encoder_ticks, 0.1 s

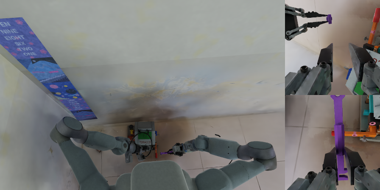R joints -5 22 -87 102 22 9 -24, 224 -161 159, -4 65 -76, 99 10 3, 13. L joints -25 -57 118 -115 29 8 -5, 245 -39 239, 0 -71 -71, 0 71 -71, 22. Camera 64 36 1572, 41 -3 -91, -8 -100 -1
1994,2295,1054,3206,2296,2151,1779,13,1759,1403,3388,739,2380,2134,1996,22

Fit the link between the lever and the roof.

1986,2309,1063,3204,2329,2147,1795,0,1759,1403,3388,739,2380,2134,1996,22
